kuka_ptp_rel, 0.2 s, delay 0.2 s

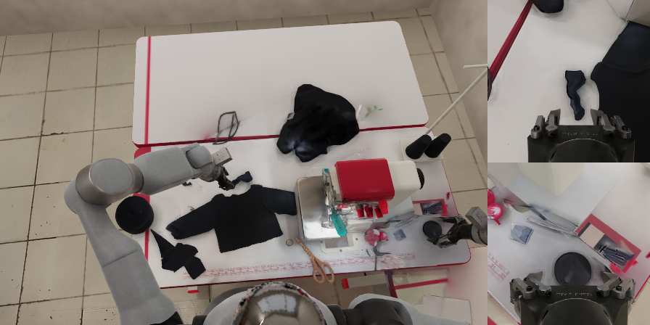R joints -120 15 61 72 25 -8 -60, 273 -647 21, 26 23 -94, 64 -77 0, 95. L joints 143 66 -65 -87 -91 23 16, 508 66 50, 12 -32 -94, -94 -34 0, 51. Camera 40 39 1326, 39 -2 -92, -8 -100 -1

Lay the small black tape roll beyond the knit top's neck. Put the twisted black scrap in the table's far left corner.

R: PTP_REL {A1 0.92, A2 -0.48, A3 -1.91, A4 -0.29, A5 0.78, A6 0.28, A7 0.83}
R: GRIP(93.8)
L: PTP_REL {A1 1.01, A2 0.53, A3 -0.07, A4 0.97, A5 0.07, A6 -0.39, A7 -0.13}
L: GRIP(49.8)
